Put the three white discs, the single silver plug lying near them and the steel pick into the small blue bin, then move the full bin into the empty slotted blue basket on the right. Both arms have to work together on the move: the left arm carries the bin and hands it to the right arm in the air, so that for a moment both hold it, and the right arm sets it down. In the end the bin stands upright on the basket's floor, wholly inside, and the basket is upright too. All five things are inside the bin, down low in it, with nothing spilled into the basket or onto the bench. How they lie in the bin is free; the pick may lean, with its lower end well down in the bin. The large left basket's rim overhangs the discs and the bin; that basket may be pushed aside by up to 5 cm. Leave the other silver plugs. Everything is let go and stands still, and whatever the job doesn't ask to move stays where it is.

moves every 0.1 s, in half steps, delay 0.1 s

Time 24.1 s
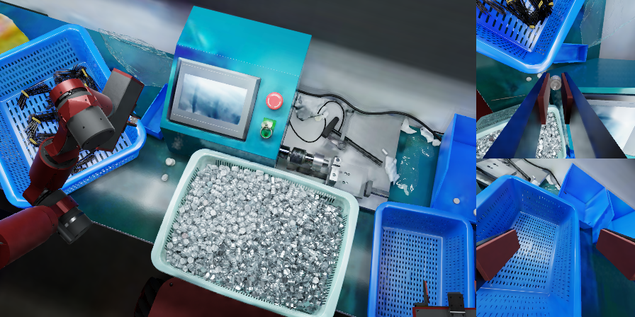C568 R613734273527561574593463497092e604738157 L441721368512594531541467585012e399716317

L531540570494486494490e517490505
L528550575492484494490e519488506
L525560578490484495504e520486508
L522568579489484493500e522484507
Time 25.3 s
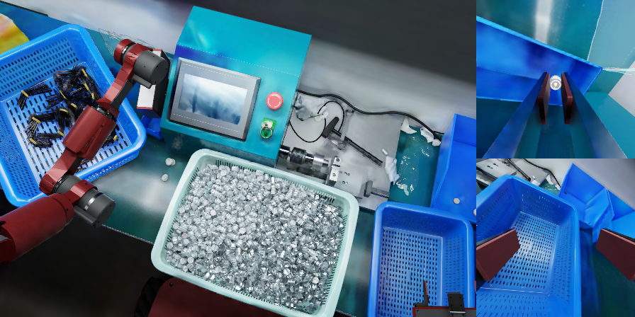C568 R613734273527561574593463497092e604738157 L451764403515597517511482598012e410709320

L501524504497498499490e507494502
L501506502e503496501
L500500500500500500504
L500500500
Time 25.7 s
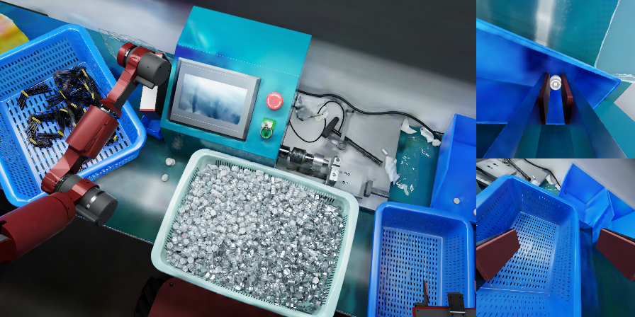C568 R613734273527561574593463497092e604738157 L451769404516598515509483598012e411708320

L500502500500500500490
hold
L502500499500500500516
L502500499500500500516
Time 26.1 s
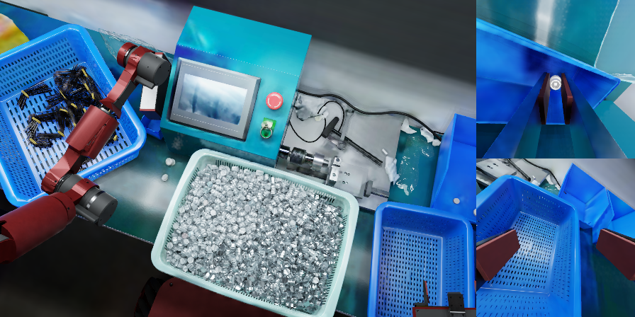C568 R613734273527561574593463497092e604738157 L451769404516598515509483598017e411708320

L500500500500500500505
hold
hold
hold
